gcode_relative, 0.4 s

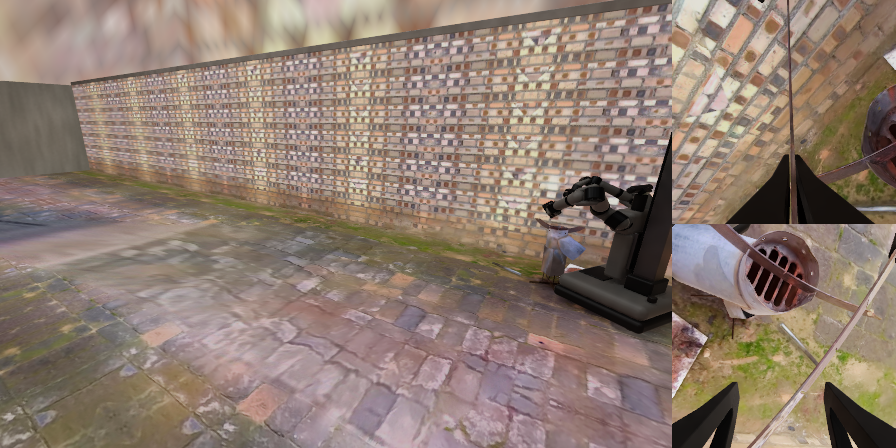R 440 -39 565, -6 49 -87, 57 73 37, 53. L 433 136 532, 54 -76 -36, -67 -13 -73, 3. Base. Camera -1046 2277 1124, 89 -35 -30, -37 -93 0

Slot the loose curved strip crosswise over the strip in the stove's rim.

T1 G91 G1 X-20.3 Y21.4 Z-8.9 A-6.7 B-5.2 C14.0 S53.7
T2 G91 G1 X-24.0 Y13.5 Z1.9 A-5.3 B13.7 C4.1 S0.0
